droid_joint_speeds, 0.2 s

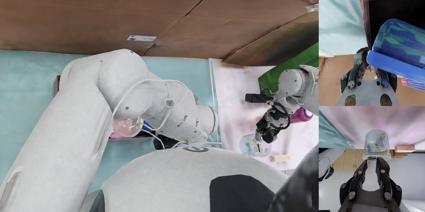R joints 4 -23 -52 -74 17 1 73, 160 -521 106, -59 1 -81, 0 -100 -1, 24. L joints 8 -117 40 -67 75 -55 -36, 287 -134 95, 34 5 -94, 0 100 5, 7. Camera 127 209 972, 15 -38 -91, -7 -92 37

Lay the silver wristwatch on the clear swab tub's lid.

[0.00, 0.00, 0.00, 0.00, 0.00, 0.00, 0.00, 0.68, 0.00, 0.00, 0.00, 0.01, -0.01, -0.01, 0.02, 0.80]
